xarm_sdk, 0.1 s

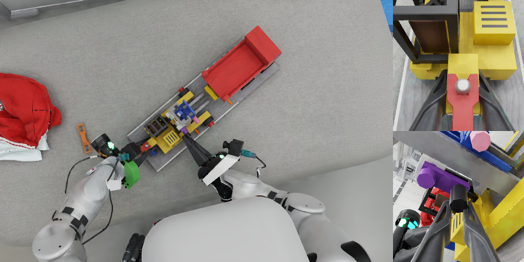R 273 2 68, 89 46 1, 24 -43 -87, 10. L 282 95 49, 40 -77 -50, -89 -46 0, 18. Camera 204 9 1023, 9 -3 -100, -22 -97 1
right.set_servo_cartesian([272.7, 2.0, 68.3, -89.2, -29.3, -62.8])
right.set_gripper_position(208)
left.set_servo_cartesian([282.1, 94.9, 49.3, -179.8, -60.2, -62.9])
left.set_gripper_position(371)

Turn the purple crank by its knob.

right.set_servo_cartesian([274.7, -1.6, 68.1, -89.2, -29.4, -62.8])
right.set_gripper_position(0)
left.set_gripper_position(0)
